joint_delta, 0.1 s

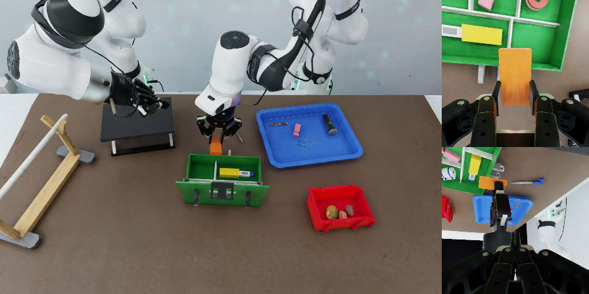R joints -6 -1 11 -112 46 92 65, 468 -166 279, -29 69 -66, -93 -37 2, 0. L joints -36 12 -13 -114 2 136 -49, 458 -28 113, 9 -14 -99, 5 -99 14, 34. Camera 1034 -25 847, -60 1 -80, 1 100 1

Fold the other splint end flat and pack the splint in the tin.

R473454470500431467499500 L466655509707584379506466
